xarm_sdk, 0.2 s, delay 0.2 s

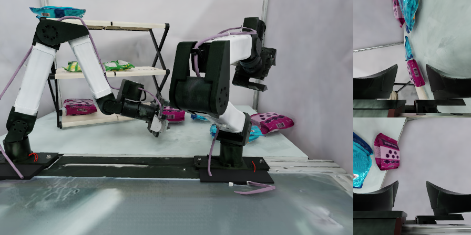R 205 -450 239, 84 -39 -37, 26 -30 92, 84. L 252 -121 76, 35 -88 -32, -13 29 -95, 83. Camera -605 -178 324, 96 4 -28, 4 -100 0
right.set_servo_cartesian([204.7, -450.2, 239.4, 112.1, -8.8, 61.5])
right.set_gripper_position(850)
left.set_servo_cartesian([252.2, -121.2, 76.0, -108.5, -0.8, -158.3])
left.set_gripper_position(834)

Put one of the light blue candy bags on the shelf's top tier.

right.set_servo_cartesian([204.7, -450.1, 239.4, 112.1, -8.9, 61.5])
left.set_servo_cartesian([216.7, -188.9, 57.5, -111.8, -1.5, -175.8])
left.set_gripper_position(832)
